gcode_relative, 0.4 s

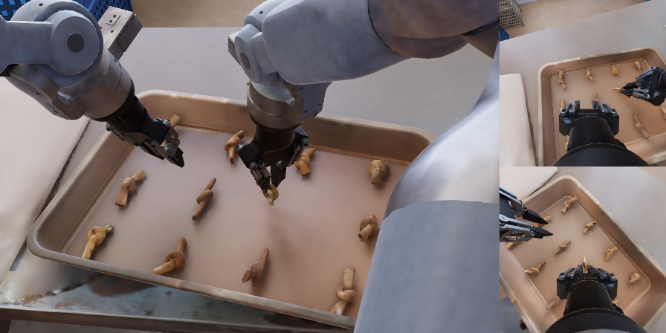R 641 -84 47, 22 16 -96, 59 -81 0, 14. L 660 57 85, 36 -18 -92, -44 -90 0, 34. Camera 0 -198 705, 71 15 -69, 11 -99 -11

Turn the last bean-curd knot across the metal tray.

T1 G91 G1 X-9.5 Y-11.5 Z0.7 A0.2 B0.4 C-29.6 S10.9
T2 G91 G1 X10.2 Y84.5 Z9.2 A-1.1 B-1.8 C-2.1 S34.9
